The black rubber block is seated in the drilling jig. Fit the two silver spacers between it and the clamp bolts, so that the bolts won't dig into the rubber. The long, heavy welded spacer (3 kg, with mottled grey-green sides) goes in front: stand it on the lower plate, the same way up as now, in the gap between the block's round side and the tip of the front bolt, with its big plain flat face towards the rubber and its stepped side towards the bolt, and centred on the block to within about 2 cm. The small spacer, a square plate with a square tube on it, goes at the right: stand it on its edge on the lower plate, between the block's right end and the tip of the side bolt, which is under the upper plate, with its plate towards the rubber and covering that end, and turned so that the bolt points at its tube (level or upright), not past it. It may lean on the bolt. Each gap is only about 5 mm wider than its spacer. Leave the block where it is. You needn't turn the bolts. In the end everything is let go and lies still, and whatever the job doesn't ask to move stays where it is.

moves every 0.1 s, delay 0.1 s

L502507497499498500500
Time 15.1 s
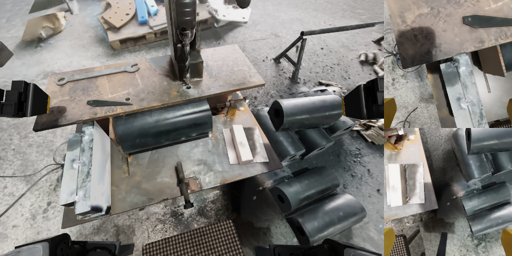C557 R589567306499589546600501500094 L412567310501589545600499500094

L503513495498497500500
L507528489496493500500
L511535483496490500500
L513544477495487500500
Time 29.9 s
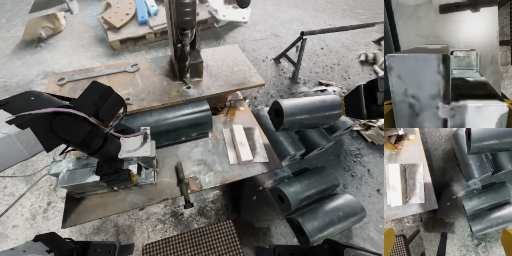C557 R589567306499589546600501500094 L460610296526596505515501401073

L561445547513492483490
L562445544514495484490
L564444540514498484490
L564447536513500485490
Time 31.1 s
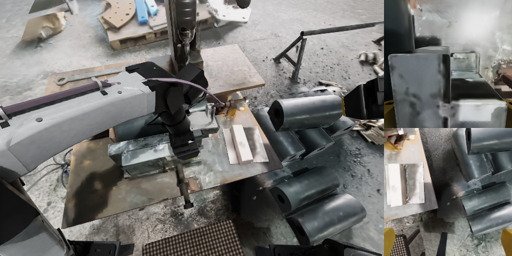C557 R589567306499589546600501500094 L498613313521598504523499403074

L545448516509499485490
L538448514509499485490
L530449512510500485514
L526449510510500485509
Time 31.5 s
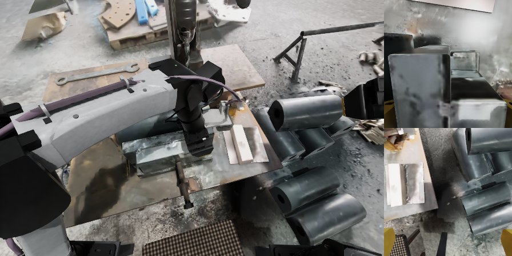C557 R589567306499589546600501500094 L506613315522598504523499403074

R494507500 L524449510509500485507
R489513500502499500500 L513467502504500490500
R476528500504499500474 L504475500502500494500
R465536499507499500474 L498474498501500495500
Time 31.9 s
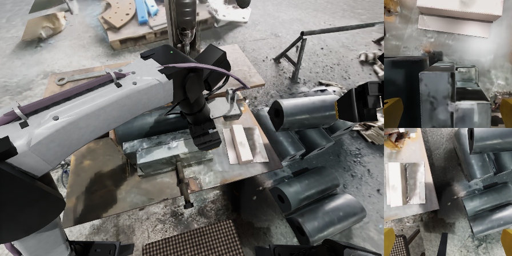C557 R587571307498589546600502502088 L511603317531595511523504403082

R458545496507501501487 L486464493501500495500
R458550495506503501500 L476456489502500494500
R459553496506504501500 L462458486502499493500
R460553497506505500500 L450468483500500493500
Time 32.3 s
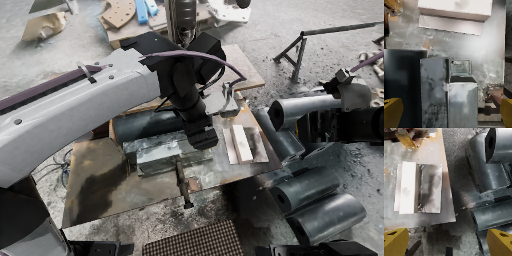C557 R571587308493584554599501510069 L506594314534593512524504403082

R462553497506506500500 L442482480498501494500
R463553498507506500500 L442488478497502494500
R466550498507507500500 L444490477497503494500
R468549499507507500500 L446489476498503493500
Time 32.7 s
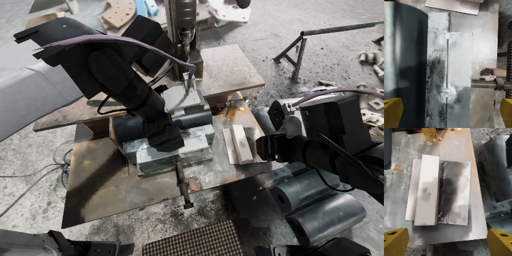C557 R554606308491579561599501514069 L487587309539591513528502404082

R478540499504507499500 L459492481498504494500
R488531499503507499500 L471494485499505495500
R497514501503507499500 L487499490499505497500
R501505501502505499500 L495502493498504498500
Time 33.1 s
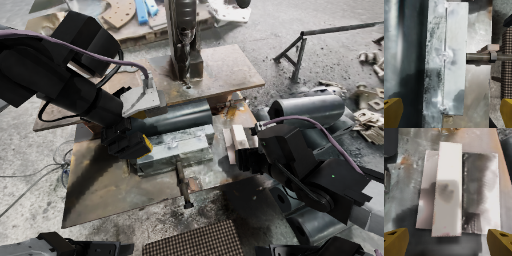C557 R545619307492576564599500513069 L472583304543589514528501404082

R503501501502504499500 L499503495498504498500
R502501501501503500500 L499503496498503499500
R501501500501503500500 L499503496498502499500
L499503497
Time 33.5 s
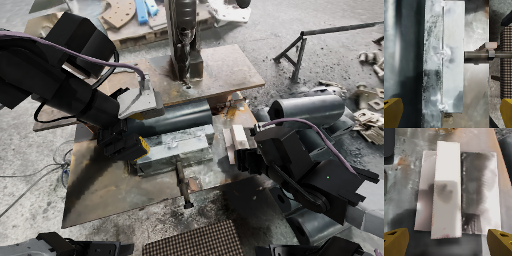C557 R546619307493576565599499511069 L472583303544589512526500403082

L499502497
hold
hold
hold
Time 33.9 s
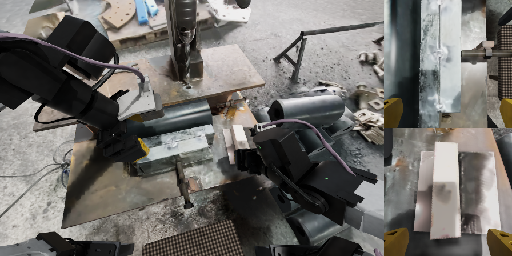C557 R546619307495575565600499509069 L472584302545589510525499403082

hold
hold
R499504502502499500500
R498508504504500501500
R498518506507500500500
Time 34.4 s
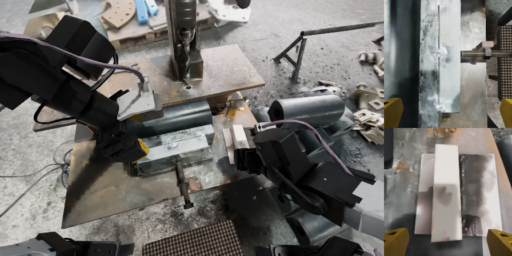C557 R545620308494574567600501508069 L472584302545589510525499403082

R498525508509499500500
R500530508507499498500
R502532507505499496500
R502528506502499496500
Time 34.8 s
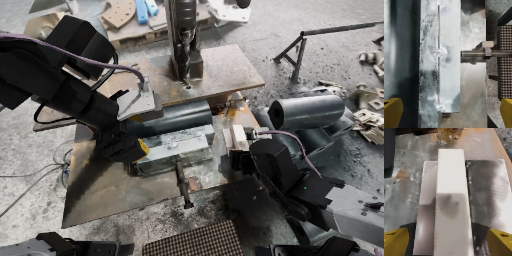C557 R543627312491565576600504508069 L472584302545589510525499403082

R503525504500499495500
R503517503499499496500
R503511503499499497500
R503505503
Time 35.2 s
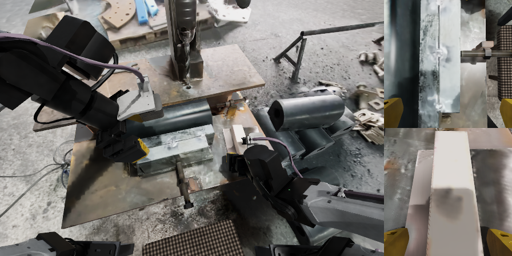C557 R543635313492564576600502508069 L472584302545589510525499403082

R503502502
R502501501
R502500502
R502500502
R502500502
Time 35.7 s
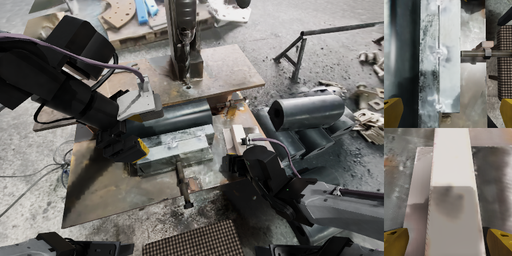C557 R543636313493565576600502508069 L472584302545589510525499403082

R502500502
R502500501
hold
hold
